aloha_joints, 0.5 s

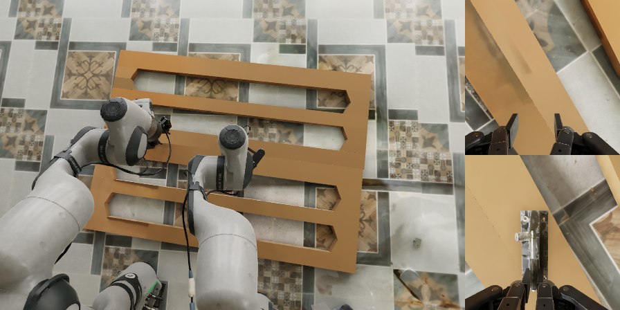R joints 29 30 -10 -113 11 141 126, 573 -32 75, -4 3 -100, -90 43 4, 12. L joints -7 22 10 -120 -6 141 -59, 584 262 117, 0 1 -100, 90 -44 0, 48. Camera 477 -104 1003, 11 9 -99, 22 -97 -6
[-0.124, 0.379, 0.169, -2.088, -0.097, 2.455, -1.023, 0.54, 0.512, 0.528, -0.176, -1.965, 0.199, 2.454, 2.201, 0.14]

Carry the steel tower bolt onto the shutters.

[-0.124, 0.379, 0.169, -2.088, -0.097, 2.455, -1.023, 0.54, 0.498, 0.579, -0.182, -1.886, 0.159, 2.452, 2.232, 0.00]
